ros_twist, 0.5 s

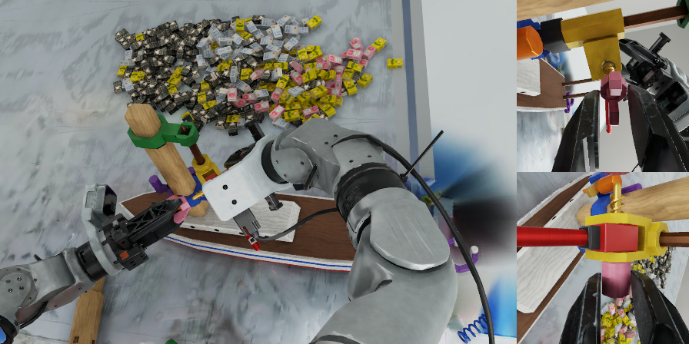R 363 5 167, 28 71 -65, 55 44 71, 19. L 306 71 167, 61 -79 -1, -14 -12 98, 17. Camera 0 -198 717, 53 25 -81, 14 -97 -21

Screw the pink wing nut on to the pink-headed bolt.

right_twist: {linear: {x: 0.000, y: 0.000, z: 0.000}, angular: {x: 0.00, y: 0.00, z: 0.00}}
right_gripper: {position: 0.000}
left_twist: {linear: {x: 0.007, y: -0.004, z: -0.003}, angular: {x: 0.00, y: 0.00, z: 0.00}}
left_gripper: {position: 0.000}
